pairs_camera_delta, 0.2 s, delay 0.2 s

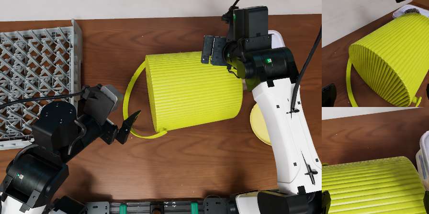R 162 -158 665, -12 -35 93, 99 4 15, 90. L -91 -10 586, 57 -51 64, 77 61 -20, 90. Camera 885, 0 -32 -95

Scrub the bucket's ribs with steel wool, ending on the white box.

R: position x=+54 y=-16 z=-4 rotation rx=+1.8 ry=+3.4 rz=-1.5 grip=+1 | L: position x=+27 y=+3 z=+35 rotation rx=+3.4 ry=-7.5 rz=+4.7 grip=+1
